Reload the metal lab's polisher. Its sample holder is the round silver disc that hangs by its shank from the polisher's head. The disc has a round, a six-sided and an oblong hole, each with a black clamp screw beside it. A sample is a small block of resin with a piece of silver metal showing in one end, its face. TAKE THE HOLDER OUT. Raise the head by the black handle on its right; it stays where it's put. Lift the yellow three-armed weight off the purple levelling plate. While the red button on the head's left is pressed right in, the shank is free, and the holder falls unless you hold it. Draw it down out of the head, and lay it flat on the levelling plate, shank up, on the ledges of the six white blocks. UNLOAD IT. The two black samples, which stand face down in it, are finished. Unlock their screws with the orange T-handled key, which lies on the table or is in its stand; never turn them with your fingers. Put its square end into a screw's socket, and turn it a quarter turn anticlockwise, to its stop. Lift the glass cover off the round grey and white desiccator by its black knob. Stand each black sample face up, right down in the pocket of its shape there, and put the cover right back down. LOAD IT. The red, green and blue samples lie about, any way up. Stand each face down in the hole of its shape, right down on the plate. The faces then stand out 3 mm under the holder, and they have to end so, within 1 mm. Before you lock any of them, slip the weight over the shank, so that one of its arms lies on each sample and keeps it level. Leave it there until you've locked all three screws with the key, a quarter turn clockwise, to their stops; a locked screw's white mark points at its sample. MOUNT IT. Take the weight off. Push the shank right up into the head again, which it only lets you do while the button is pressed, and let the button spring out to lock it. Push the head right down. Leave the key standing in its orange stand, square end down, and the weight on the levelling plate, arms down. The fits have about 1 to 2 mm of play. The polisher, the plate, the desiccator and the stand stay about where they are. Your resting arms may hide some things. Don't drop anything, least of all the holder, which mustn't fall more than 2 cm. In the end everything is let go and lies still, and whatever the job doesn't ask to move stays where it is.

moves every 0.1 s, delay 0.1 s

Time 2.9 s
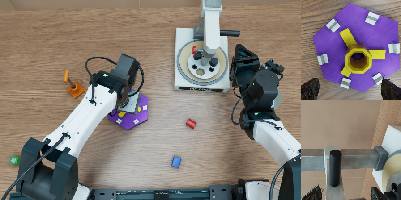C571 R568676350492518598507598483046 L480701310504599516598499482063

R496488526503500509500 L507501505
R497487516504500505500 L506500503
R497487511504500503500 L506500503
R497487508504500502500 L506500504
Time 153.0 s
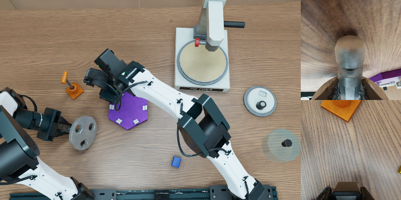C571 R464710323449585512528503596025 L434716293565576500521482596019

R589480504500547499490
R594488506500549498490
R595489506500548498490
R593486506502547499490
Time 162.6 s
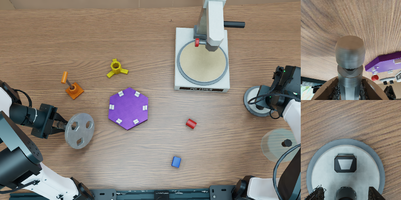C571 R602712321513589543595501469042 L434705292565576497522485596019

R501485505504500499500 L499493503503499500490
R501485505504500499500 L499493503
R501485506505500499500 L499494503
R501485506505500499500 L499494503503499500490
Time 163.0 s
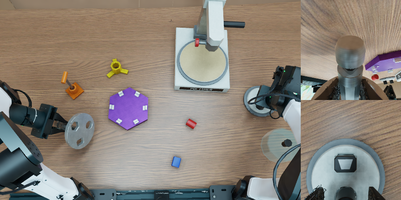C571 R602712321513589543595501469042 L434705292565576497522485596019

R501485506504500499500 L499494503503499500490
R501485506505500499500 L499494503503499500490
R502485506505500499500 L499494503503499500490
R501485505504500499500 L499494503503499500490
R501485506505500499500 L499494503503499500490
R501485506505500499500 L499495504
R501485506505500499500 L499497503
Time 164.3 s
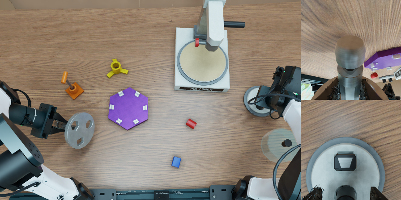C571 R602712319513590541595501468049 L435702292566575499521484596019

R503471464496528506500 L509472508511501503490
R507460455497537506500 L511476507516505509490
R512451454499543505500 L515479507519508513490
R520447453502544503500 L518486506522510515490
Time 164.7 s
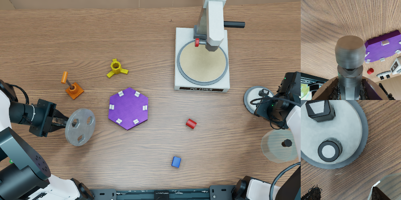C571 R600706299514597520581500442049 L437692295559580510527469591019

R524449453503543502500 L520491502521510515490
R525463458504535501500 L519495502520510516490
R525475464504527500500 L518497502520510517490
R521492478504516499500 L517498502520509518490
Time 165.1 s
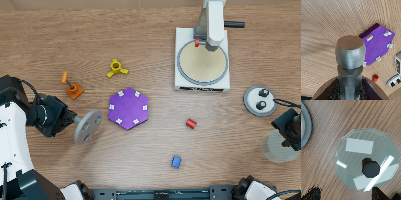C571 R608697283517598510553500415049 L445687296545585527545452575019

R515504489504509499500 L515499503520508518490
R508510497504503499500 L514500504520507518490
R504511500 L513501506520507518490
R501504502 L513503507520506519490
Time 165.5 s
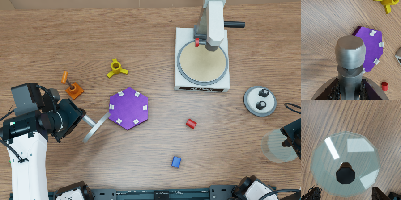C571 R612700279519598510545500411049 L452685296534582547564444552019

R500499503 L512503508520505519490
R500497503 L512504509521504519490
R501497503 L510504512522503520490
R500497503 L510504514523502520490
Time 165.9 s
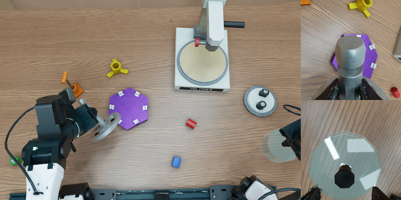C571 R612701279519598510546500411049 L461685298528572564580446527019

R500497503 L509504515524501521490
R500497503 L509503517524501521490
R500496503 L509503519525500522490
R500496503 L511502521526500523490
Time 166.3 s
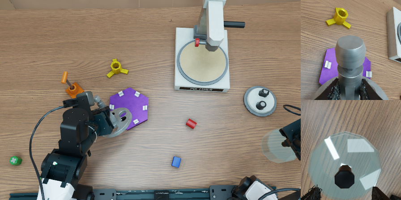C571 R612701279519598510546500411049 L470687301526555579589455502019

R500496503 L511503521527499523490
R500496503 L512506523527498524490
R500496503 L513511523526498525490
R501496503 L509520519521497524490
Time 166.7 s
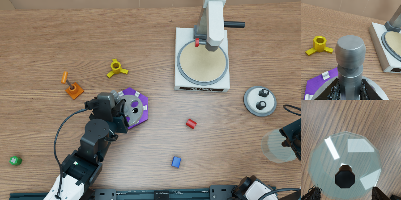C571 R611701279518598510546501411049 L482687308528530591594472480019

R501496502 L505526515516496522490
R501497502 L496531509509494517490
R501497502 L491532505505493513490
R501497502 L488524503503492508490
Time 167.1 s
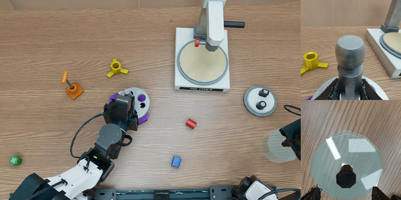C571 R612701280518598511546502411049 L486696311528521594596489474019

R501497501 L488518502502492506490
R501497501 L488508501502492503490
R501497501 L488501502502493502490
R501497501 L489498502503493502490
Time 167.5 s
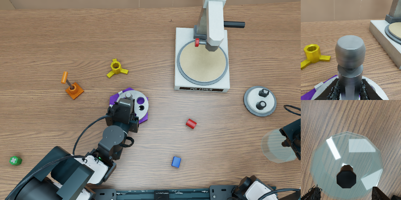C571 R611701280518598511546502411049 L486701311526523594597492475019

R501497501 L489497502503493501490
R501498501 L489496502503493501490
R501498501 L489496502503493501490
L489496502503493501490
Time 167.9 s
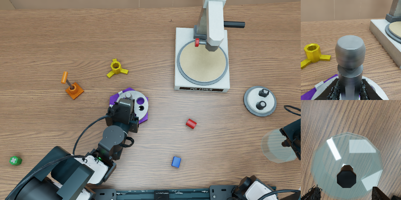C571 R612700280518598512546502411049 L485701311526523594597493475019

L489496502504493501490
L489495502504493501490
L489496502504493501490
L489497502503493501490
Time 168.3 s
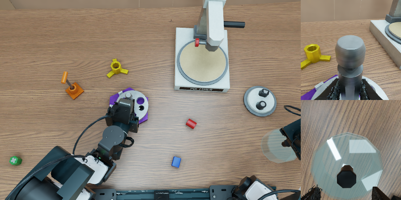C571 R612700280518598512546502411049 L486701311526522594596493475019

L489497502503493501490
L489497502503493501490
L489497502503493501490
L489498502503493501490
L489498502503493501490
L489498502503493501490
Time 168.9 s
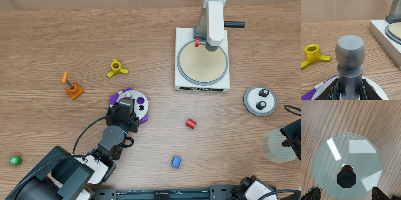C571 R612700280518598512546502411049 L486701311526522594596493475019

L489497502503493501490
L489497502503493501490
L489497502503493501490
L489497502503493501490
L489497502503493501490
L490499501502494502490
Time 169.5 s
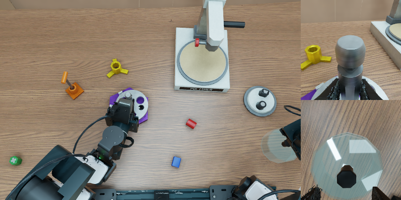C571 R612700280518598512546502411049 L485700312524521595597493477019

L492500500501495502490
L495500500501497501490
L497499500
L498499500
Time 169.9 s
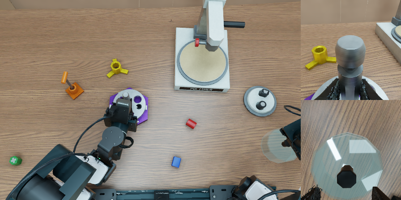C571 R612700280518598512546502411049 L483700312521520596598494479019

hold
hold
hold
hold
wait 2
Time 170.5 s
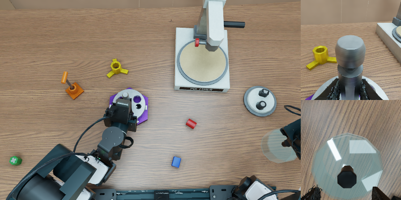C571 R612700280519597512546502411049 L483700312521520596598494480019

hold
hold
hold
L500501501
L500501503
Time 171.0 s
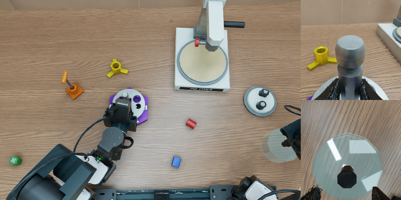C571 R612700280519597512546502411049 L483700312520520596598494480019

L500501503
L500500502
L501498502
L500498502
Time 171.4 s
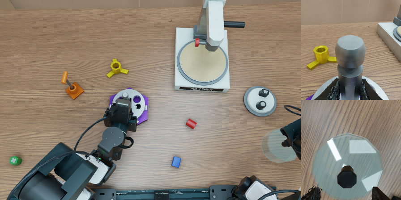C571 R612700280519597512546502411049 L483701312520520596598495480018

L500498503
L500498503
L501498502
L501498502
L500498503
L500498503
L501498502
L501498502
L500498502
L500498503
L500498503
L501498502
L501498502
L500498502
L500498503
L500498502
L501498502
L501498502
L500498502
L500498503
L500498503
L501498502
L501498502
L500498502
L500498503
L500498502
L501498502
L501498502
L500498503
L500498503
L500498502
L501498502
L500498502
L500498503
L500498503
L501498502
L501498502
L501498502
L500498503
L500498503
L500498503
L500499503
L500500503499500500490
L501500502
L501499503
L501495504
L501494504
L501495503
L501494504
L501494504
L501494504
L501494504
L501494504
L501494504
L501494504
L502494504
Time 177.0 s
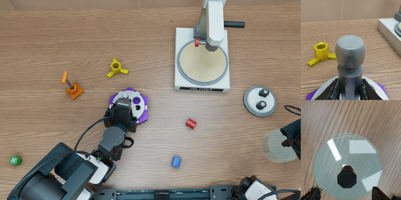C571 R612700280519597512546502411049 L483702311520523595598496481018

L502493504502500498490
L502493504502500498490
L502493504502500498490
L502493504502500498490
L502493504502500498490
L502493504
L501494503
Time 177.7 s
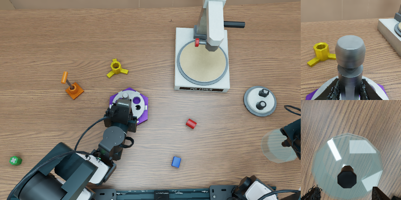C571 R612700280519597512546502411049 L483702312520522595598496481018

L500496501
L500496501
L500497501
L500497501
L500497501
L500497501
L500497501
L500497501
L500497501
L500497501
L500497501
L500497501
L500497501
L500497501
L500497501
L500497501
L500497501
L500498501
hold
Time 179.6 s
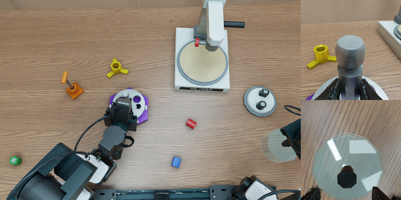C571 R612700280519597512546502411049 L483701312520521596598495481018

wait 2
L501501500
L501504500499501500490
L500509499497501502490
L499515498495501503490
L500517498495501503490
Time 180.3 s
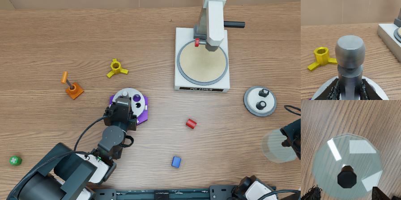C571 R612700280519597512546502411049 L483700313520521596598495481018

L500518498495500503490
L500519498494500503490
L500517497495500503490
L500500500500500500490
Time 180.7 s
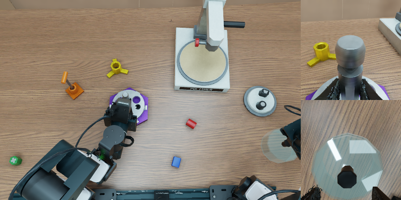C571 R612700280519597512546502411049 L483702312520523595598496481018

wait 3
L500502500
L500504500499500501490
L500506499
L500507499498500501490
L499510499497500502490
L499513499496500503490
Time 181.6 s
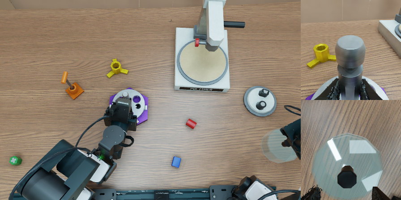C571 R612700280519597512546502411049 L483702313520522596598495481018

L499514498495500503490
L499516498495500503490
L499514498496500503490
L499514498496500503490
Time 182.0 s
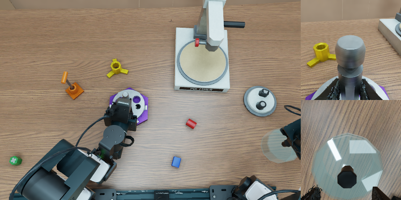C571 R612700280519597512546502411049 L483702313520522595598496481018

L500500500500500500490
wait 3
L500502500
L500504500499500501490
L500506500
L500507499498500501490
L499509499497500502490
L499512499496500503490
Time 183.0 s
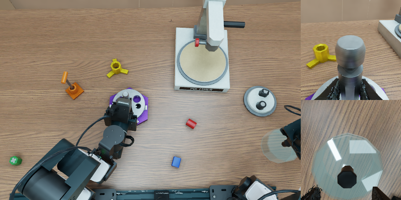C571 R612700280519597512546502411049 L483702313520522596598495481018

L499513499496500503490
L499514498496500503490
L499514498496500503490
L499514498496500503490
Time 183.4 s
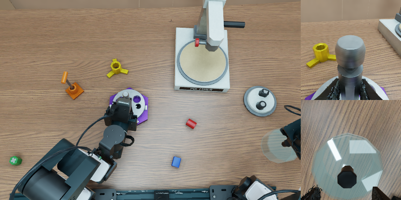C571 R612700280519597512546502411049 L483702313520522596598496481018

L498514498496500503490
L498514497496500503490
L498514497496500503490
L498514497496500503490
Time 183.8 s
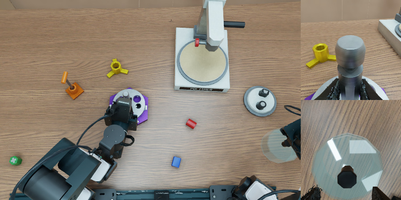C571 R612700280519597512546502411049 L483702313520522596598496481018

L498514497496500503490
L498514497496500503490
L498514497496500503490
L498514497495500503490
L498514497495500503490
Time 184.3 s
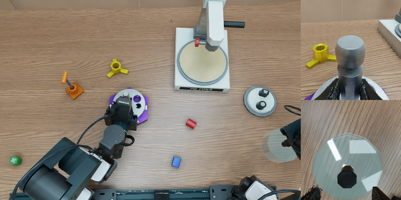C571 R612700280519597512546502411049 L483702313520522596598495481018

L498513497496500503490
L498514496496500503490
L498514496496500503490
L497514496496500503490
L498514496496500503490
L498514496495500503490
L497514496495500503490
L498513496496500503490
L497514496496500503490
L497514496496500503490
L497514496495500503490
L497514496495500503490
L497513496496500502490
L497514496496500502490
L501491503502499499490
L505469511509499495490
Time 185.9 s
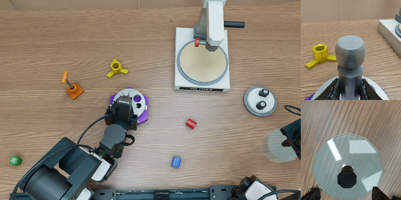C571 R612700280519597512546502411049 L483702313520522596598496481018

L505461511510499494490
L504461508509499494490
L500470502505499497490
L498476499
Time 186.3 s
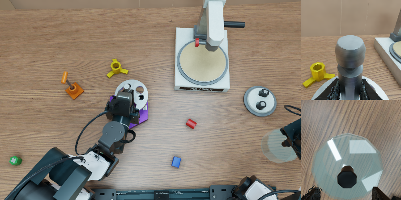C571 R612700280519597512546502411049 L485691316521513597598492480018

L498483499
L499487500504499498490
L500505501502500499490
L499520499499500500490
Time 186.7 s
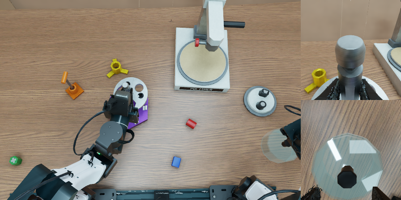C571 R612700280519597512546502411049 L485685316521507598597490480018

L496547492490500506490
L492565485484501510490
L492553485486501508490
L494533489491501505490
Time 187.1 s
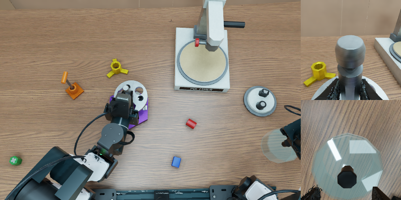C571 R612700280519597512546502411049 L484697314520516597598493481018

L496516493496500502490
L497514494496501502490
L497516493495501503490
L497516493495501503490
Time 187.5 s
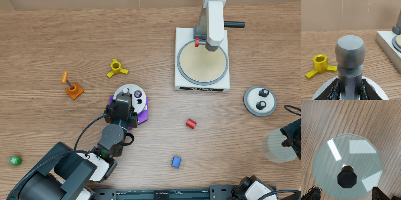C571 R612700280519597512546502411049 L484697314520516597598493481018

L497516493495501503490
L497515493496500502490
L497515493496500502490
L497515493496500503490
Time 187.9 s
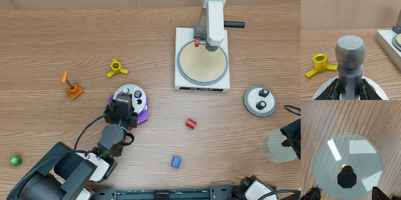C571 R612700280519597512546502411049 L484697315520516597598493481018

L497516493495501503490
L498516493495501503490
L498515493495501503490
L497515493495500503490
L497514493496500502490
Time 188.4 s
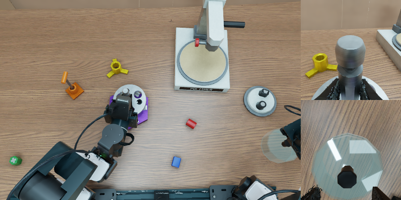C571 R612700280519597512546502411049 L484698314520517596598494481019

L497512494497500502490
L498512494497501502490
L498513493496501502490
L498514493496501502490
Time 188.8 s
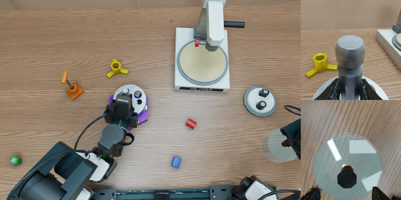C571 R612700280519597512546502411049 L484697314520516597598493481019

L497514493496500502490
L497514493496500502490
L497514493496500502490
L498514493496501502490
L498514493496501502490
L498514493496501502490
L497514493496501503490
L497514493496500503490
L498513494496500502490
L498512495496500502490
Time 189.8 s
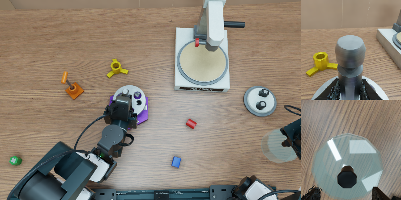C571 R612700280519597512546502411049 L483698314520517596598494481019

L499512495496501502490
L499512495497501502490
L499511495497501502490
L498511495497500502490
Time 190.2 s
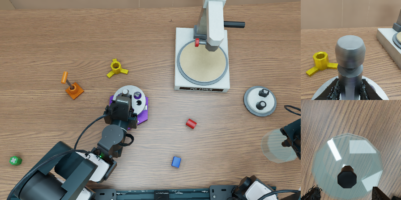C571 R612700280519597512546502411049 L483698314520517596598494481019

L498511495496500502490
L498511495496500502490
L499510495497501502490
L499507496
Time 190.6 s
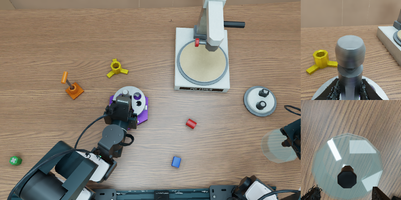C571 R612700280519597512546502411049 L483699314520518596598494481019

L499507496
L498509496497500502490
L498509496497500502490
L498509496497500502490
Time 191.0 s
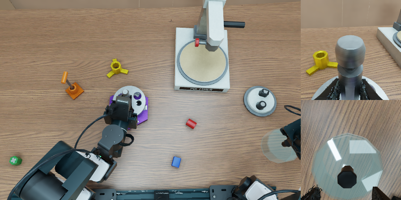C571 R612700280519597512546502411049 L483699314520518596598494481019

L499508496
L499508496
L499507496
L499507496
